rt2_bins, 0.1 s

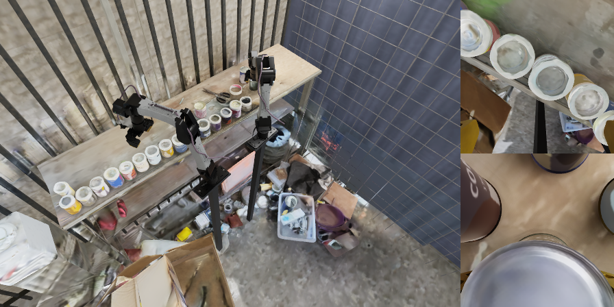R 325 -511 640, 22 -34 -92, -84 -54 0, 72. L 331 352 803, 14 6 -99, 40 -92 0, 93. Camera -551 646 1816, 40 -42 -81, -72 -69 0

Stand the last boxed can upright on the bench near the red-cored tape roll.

0 128 128 128 128 128 128 171 128 128 128 128 128 128 1
